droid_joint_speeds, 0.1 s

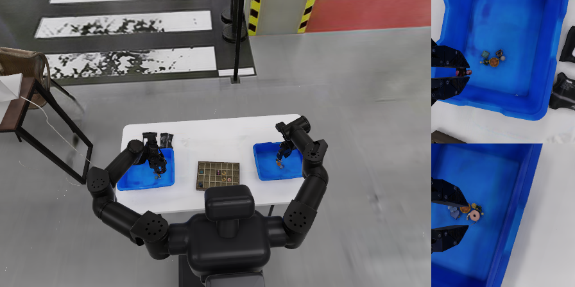R joints -81 -38 100 -48 -72 67 21, 507 -398 61, 0 0 -100, 32 -95 0, 32. L joints -76 56 -90 -82 151 49 63, 442 309 111, 1 0 -100, 21 -98 0, 14. Camera -160 44 1437, 50 -3 -87, -7 -100 0

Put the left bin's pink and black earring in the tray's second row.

[0.05, 0.14, 0.04, 0.23, 0.08, -0.09, 0.13, 0.68, 0.00, -0.03, 0.01, -0.20, 0.12, -0.20, 0.18, 0.91]
